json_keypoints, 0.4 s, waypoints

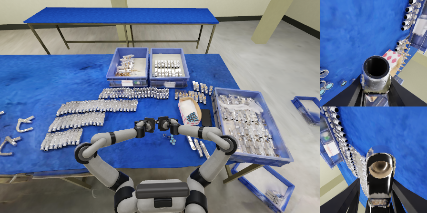R 497 -10 147, 68 36 -63, -68 1 -73, 40. L 485 36 151, 69 -32 -65, 68 -1 73, 29. Camera -69 18 1013, 63 -3 -77, -4 -100 2
{"right": {"points": [414.6, -54.0, 223.5, 516.9, -10.6, 169.3, 476.1, -10.1, 125.6]}, "left": {"points": [401.7, 74.3, 228.9, 501.3, 35.6, 169.3, 468.4, 36.1, 133.7]}}

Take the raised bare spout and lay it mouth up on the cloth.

{"right": {"points": [408.0, -61.5, 229.3, 512.1, -18.8, 176.7, 468.7, -18.0, 130.1]}, "left": {"points": [400.7, 85.8, 231.4, 490.9, 48.0, 161.1, 477.2, 47.9, 146.5]}}
